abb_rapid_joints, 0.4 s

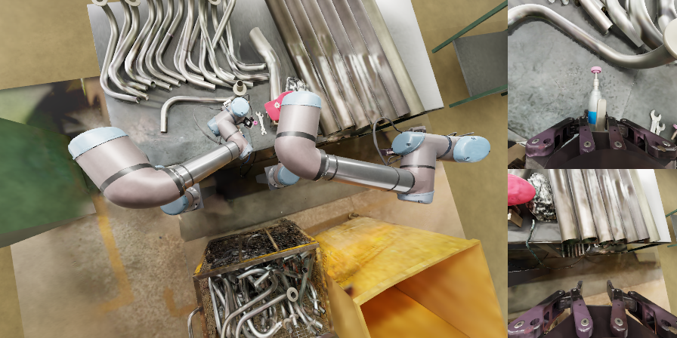R joints -24 -107 104 -99 -76 72, 8 -761 350, 13 -26 -96, -10 -96 25, 52. L joints 25 -76 113 -128 -80 93, 386 -87 81, 16 6 -98, 39 -92 1, 32. Camera 37 -23 992, 5 -12 -99, -24 -97 11
T_ROB_R: MoveAbsJ [-24.0,-106.7,104.4,-98.6,-76.5,72.4], vmax, fine, tool0;
T_ROB_R: g_MoveTo 52.0;
T_ROB_L: MoveAbsJ [25.4,-76.2,113.3,-128.0,-79.5,93.4], vmax, fine, tool0;
T_ROB_L: g_MoveTo 32.5;

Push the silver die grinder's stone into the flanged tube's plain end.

T_ROB_R: g_MoveTo 52.3;
T_ROB_L: MoveAbsJ [26.6,-76.8,114.0,-128.2,-79.8,95.1], vmax, fine, tool0;
T_ROB_L: g_MoveTo 0.0;
